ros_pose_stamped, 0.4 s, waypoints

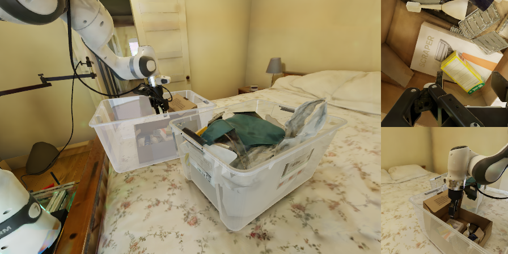R 466 449 112, 7 1 -100, -49 87 -3, 65. Camera 394 -385 431, 24 86 -45, 95 -31 -8
pose: {position: {x: 0.4661, y: 0.4487, z: 0.1118}, orientation: {x: -0.253, y: 0.967, z: -0.005, w: 0.033}}
gripper: {position: 0.0655}

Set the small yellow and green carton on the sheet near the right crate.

pose: {position: {x: 0.4508, y: 0.4573, z: 0.0963}, orientation: {x: -0.510, y: 0.857, z: -0.007, w: 0.075}}
gripper: {position: 0.0653}
